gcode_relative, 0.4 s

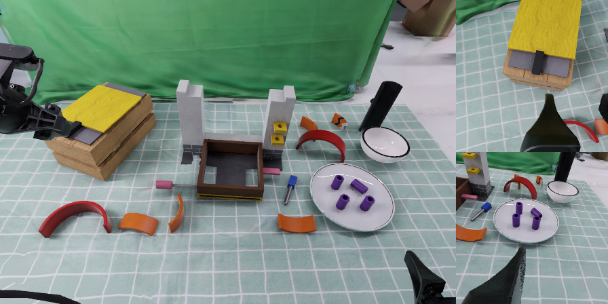R 171 -303 131, 92 -4 -39, 1 -99 11, 99. L 359 327 204, 58 -5 -81, -18 -98 -6, 52. Camera 12 29 517, 69 -2 -73, 1 -100 3

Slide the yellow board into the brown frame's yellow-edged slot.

T2 G91 G1 X35.2 Y17.6 Z-18.9 A0.0 B6.5 C-5.3 S36.0
